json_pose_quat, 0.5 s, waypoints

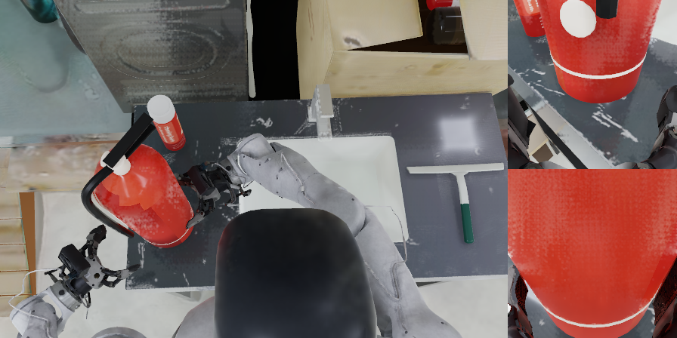R 348 210 84, -48 88 -5, 88 48 -3, 116. L 261 328 79, 68 -73 -5, -73 -68 0, 116. Camera 72 25 1163, 32 -1 -95, -4 -100 0
{"right": {"position": [0.348, 0.210, 0.084], "rotation": [0.596, -0.379, -0.619, -0.343], "gripper": 0.116}, "left": {"position": [0.261, 0.328, 0.079], "rotation": [0.275, 0.664, -0.288, 0.633], "gripper": 0.116}}

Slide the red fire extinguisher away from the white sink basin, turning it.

{"right": {"position": [0.354, 0.215, 0.086], "rotation": [0.584, -0.370, -0.639, -0.338], "gripper": 0.114}}
